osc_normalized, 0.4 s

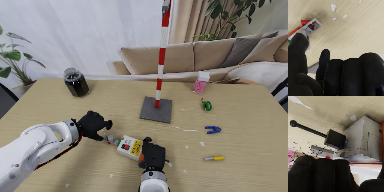R 364 -34 30, 39 33 -86, -89 39 -25, 76, tips -17 -87 213, -3 -195 208, -4 -128 129, 4 -129 100, 23 -132 101. L 438 176 78, -13 -28 -95, 93 -37 -1, 35, tips -19 137 197, -6 175 189, -21 139 96, -6 135 87, 10 128 81. Camera 161 -12 621, 68 1 -74, 0 -100 -1

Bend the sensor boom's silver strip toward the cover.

[0.000, 0.000, 0.000, 0.000, 0.000, 0.000, 0.26, 0.000, 0.000, 0.000, 0.000, 0.000, 0.000, 0.000, 0.000, 0.000, 0.000, 0.000, 0.000, 0.000, 0.000, 0.000, -0.005, 0.031, -0.164, 0.001, -0.006, 0.013, 0.27, 0.000, 0.000, 0.000, 0.000, 0.000, 0.000, 0.000, 0.000, 0.000, 0.000, 0.000, 0.000, 0.000, 0.000, 0.000]
